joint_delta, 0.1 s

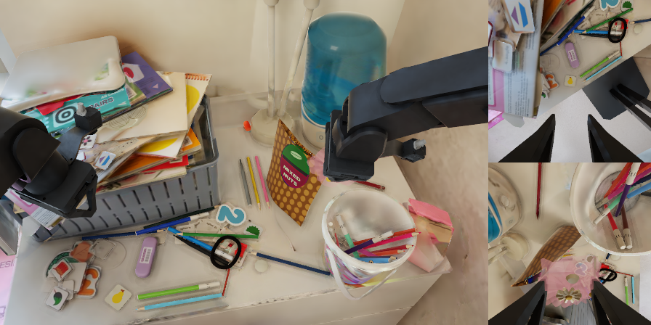R joints 61 160 -35 -92 85 -10 -39, 507 -143 227, 28 1 -96, -92 29 -26, 44. L joints 93 -53 -94 97 95 8 -79, 469 258 270, 10 -14 -98, -57 -82 6, 34. Camera 114 82 765, 62 -11 -78, -17 -98 0

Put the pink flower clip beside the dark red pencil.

R506493515556553429519494 L519514500455514478488499
